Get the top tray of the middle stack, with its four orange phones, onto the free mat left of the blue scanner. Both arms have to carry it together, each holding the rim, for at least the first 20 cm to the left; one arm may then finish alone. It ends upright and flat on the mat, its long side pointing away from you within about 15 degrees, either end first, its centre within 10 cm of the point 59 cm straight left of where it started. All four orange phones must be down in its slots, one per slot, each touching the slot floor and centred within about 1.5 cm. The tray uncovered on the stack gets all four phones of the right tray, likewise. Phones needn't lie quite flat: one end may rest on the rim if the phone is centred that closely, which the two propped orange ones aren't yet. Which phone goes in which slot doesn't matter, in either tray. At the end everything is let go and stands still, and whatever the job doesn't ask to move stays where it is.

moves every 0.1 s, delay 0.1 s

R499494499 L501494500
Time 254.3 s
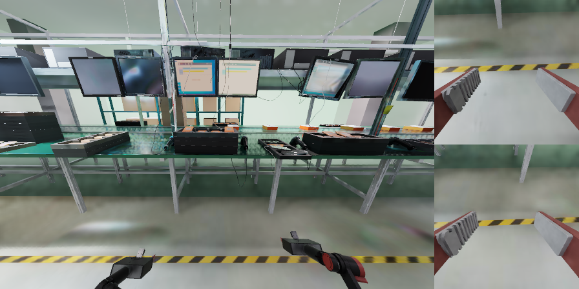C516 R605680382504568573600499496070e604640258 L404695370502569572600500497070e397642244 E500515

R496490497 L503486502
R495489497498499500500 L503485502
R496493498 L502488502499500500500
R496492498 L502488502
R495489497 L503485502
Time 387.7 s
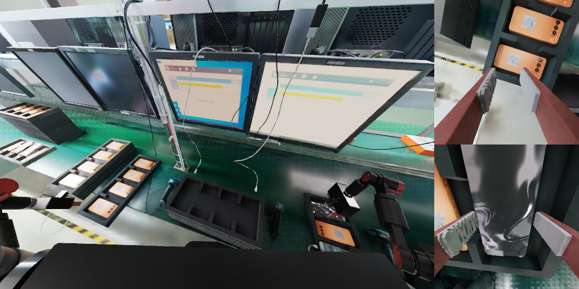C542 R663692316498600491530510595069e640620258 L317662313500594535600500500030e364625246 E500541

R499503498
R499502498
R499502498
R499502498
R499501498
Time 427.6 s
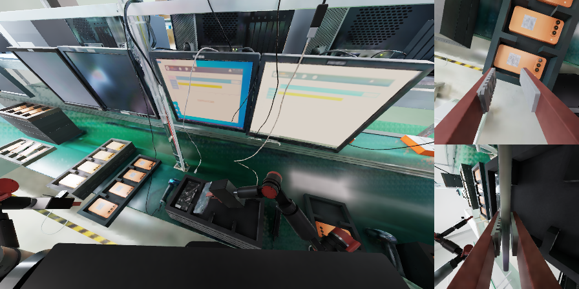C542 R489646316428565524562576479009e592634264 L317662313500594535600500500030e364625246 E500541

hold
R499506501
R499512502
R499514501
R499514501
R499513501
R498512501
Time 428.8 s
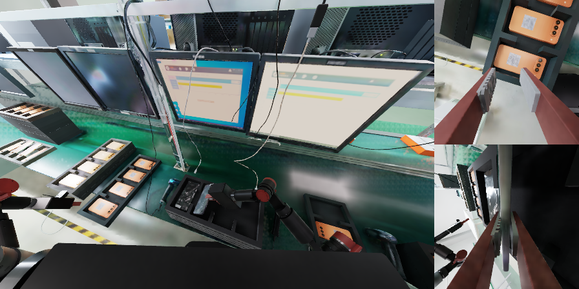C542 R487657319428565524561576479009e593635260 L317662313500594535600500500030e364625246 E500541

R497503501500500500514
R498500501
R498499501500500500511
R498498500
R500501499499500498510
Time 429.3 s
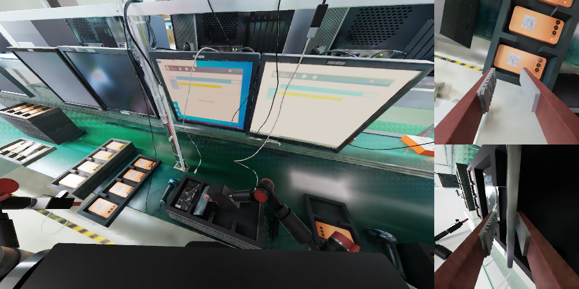C542 R486658318428565524561576479023e592635260 L317662313500594535600500500030e364625246 E500541

R502505499498500495509
R504508499498499494506
R506510498498499493500
R507510498498500493500
R506510498499500494500
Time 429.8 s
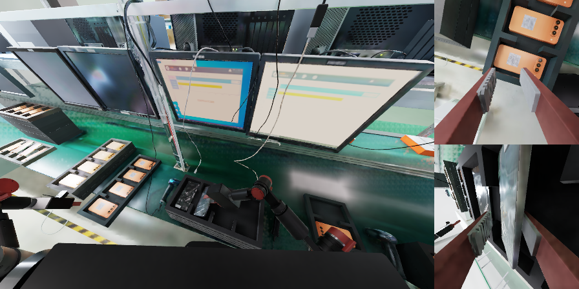C542 R488662318434572521568569476035e590634263 L317662313500594535600500500030e364625246 E500541

R506507498499500495500
R507505498499500497500
R508499498
R508493497
R506490498
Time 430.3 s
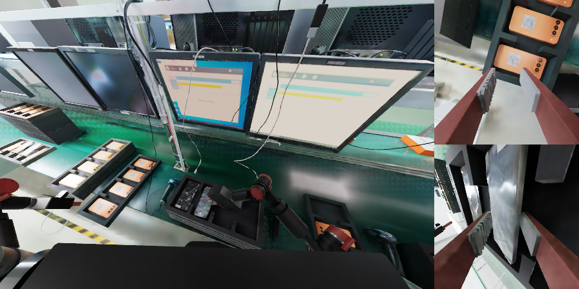C542 R491663316439576520572564476035e590634265 L317662313500594535600500500030e364625246 E500541

R503488499
R502487499
R502487500
R502487500
R502491500
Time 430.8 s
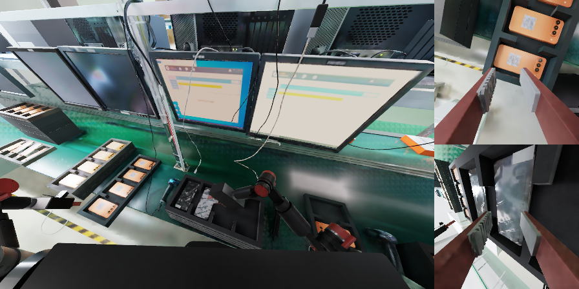C542 R493657316439577520573564475035e590633267 L317662313500594535600500500030e364625246 E500541

R501491500
R501488499
R501487499
R501491500
R500497500
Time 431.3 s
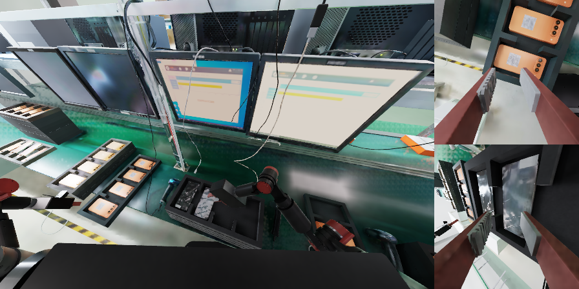C542 R494651316439577520573564475035e589632269 L317662313500594535600500500030e364625246 E500541

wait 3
B495501500
B491503500
B486504500
B483504500
B483504500
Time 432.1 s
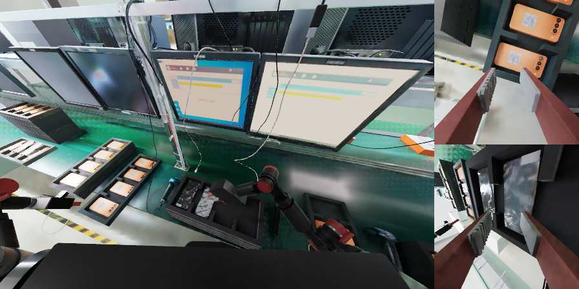C542 R493651315439577520572564475035e589632269 L317662312500594535600500500030e364625245 E500541

B483504500
B483504500
B483504500
B482504500
B482504500
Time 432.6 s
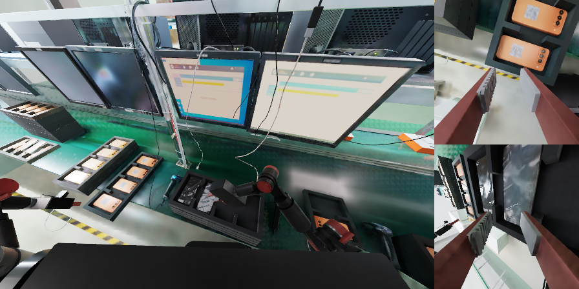C542 R489652315440577522572564473035e583633266 L313663318501594535600500497030e358626250 E500541

B482504500
B483504500
B483504500
B483504500
B483504500
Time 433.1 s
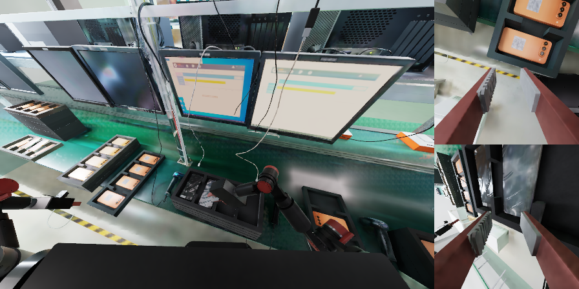C543 R489649314439577520572564475035e584630267 L312661312500594535600500500030e359624245 E500541

B483504500
B483504500
B482504500
B482504500
B482504500
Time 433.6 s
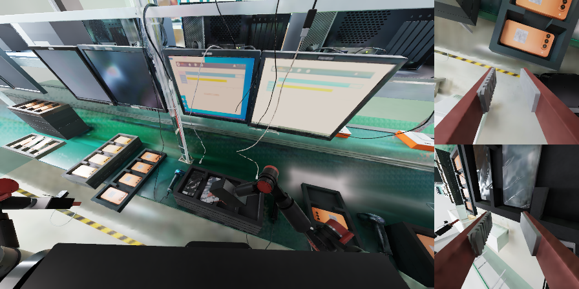C543 R492651313439577521572564474035e587632265 L315662312500594535600500499030e361625245 E500541

B483504500
B483504500
B483504500
B483504500
B487503500
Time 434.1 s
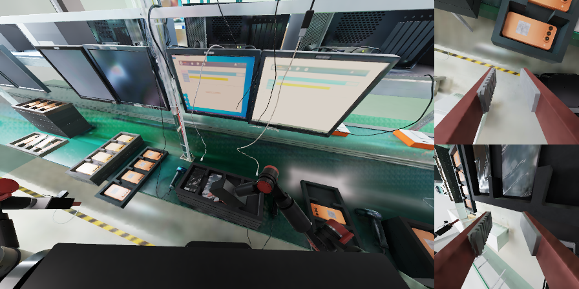C543 R492651314439577520572564475035e587632267 L315663312500594535600500500030e362626245 E500541

B492502500
hold
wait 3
R501500501e500500501
R505500502502498499500e501500501
R509499504504496497500e501500501
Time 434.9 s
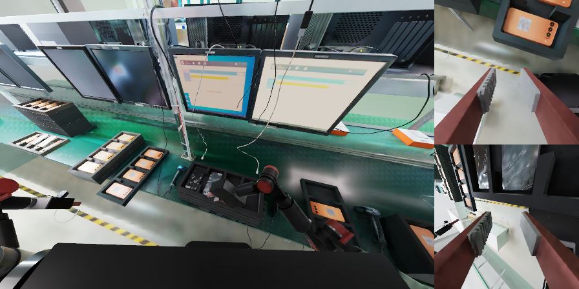C543 R492646314439577521573564475035e587627266 L316657312500594535600500499030e362621245 E500541

R513499507504495496500e501499501
R516499508506493496500e503500501
R520499509507492495500e505500500
R523499510508491494500e505500501
R526499511508489494500e506500501
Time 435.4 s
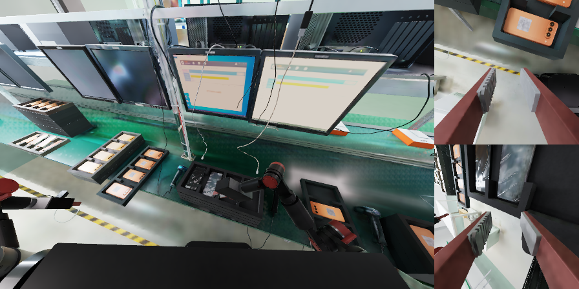C543 R501645317443579522580560493035e589627267 L316657312500594535600500499030e362621245 E500541

R528498511508488494500e507499501
R530498510509487493500e507499501
R532498509509486492500e507499501
R533497509509486493500e508499501
R534497508509486493500e508499500
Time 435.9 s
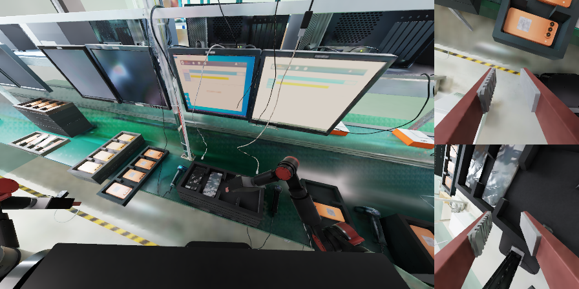C543 R517644323449583522585546524035e592626267 L316657312500594535600500499030e362621245 E500541

R534498507508485492500e508499501
R533497505508485493500e508499501
R533496504508486494500e508499500
R532497503507486494500e508499500
R530497502506486494500e507499501
